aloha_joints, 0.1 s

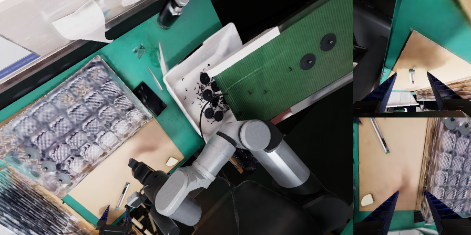R joints -84 -14 73 -99 -62 81 -88, 279 135 142, 12 26 -96, 97 18 17, 71. L joints 35 26 30 -110 72 82 1, 113 359 17, 22 -38 -90, 86 51 0, 85. Camera 540 26 753, -32 -21 -93, -54 -76 36
[0.607, 0.448, 0.525, -1.921, 1.264, 1.429, 0.017, 0.82, -1.473, -0.248, 1.277, -1.732, -1.075, 1.421, -1.542, 0.69]

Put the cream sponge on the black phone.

[0.607, 0.448, 0.525, -1.921, 1.264, 1.429, 0.017, 0.83, -1.405, -0.296, 1.309, -1.803, -1.029, 1.391, -1.542, 0.70]
